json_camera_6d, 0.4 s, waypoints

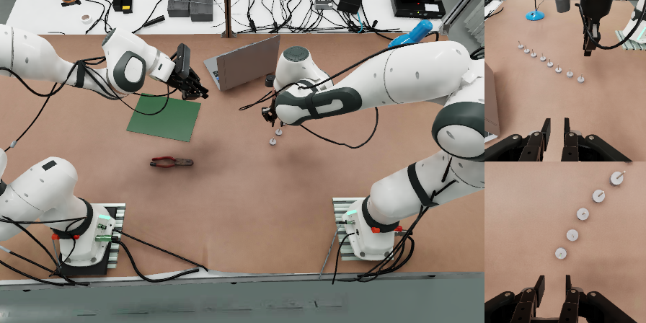R 135 -147 1062, -2 41 91, 100 0 2, 31. L -139 -251 1012, 69 29 66, 1 91 -41, 22. Camera 1076, 2 -40 -91
{"right": {"position": [0.135, -0.147, 1.062], "rotation": [-0.012, -0.912, 0.410, 1.000, -0.003, 0.023], "gripper": 0.031}, "left": {"position": [-0.139, -0.251, 1.012], "rotation": [0.720, -0.294, -0.628, 0.015, 0.912, -0.410], "gripper": 0.022}}

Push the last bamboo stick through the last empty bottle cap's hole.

{"right": {"position": [0.136, -0.147, 1.061], "rotation": [-0.011, -0.914, 0.406, 1.000, -0.002, 0.022], "gripper": 0.032}, "left": {"position": [-0.139, -0.251, 1.013], "rotation": [0.720, -0.294, -0.628, 0.015, 0.912, -0.410], "gripper": 0.021}}
